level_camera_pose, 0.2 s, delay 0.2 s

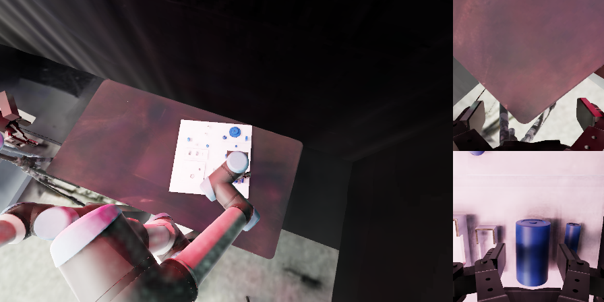R 41 938 170, 0 100 0, 100 0 -9, 48. L -723 678 282, 0 100 0, 51 0 -86, 85. Camera 976, 0 95 30, 100 0 0
R510734292500600500600500491048 L319670320500600500551500414085

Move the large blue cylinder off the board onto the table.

R510735292500600500600500491007
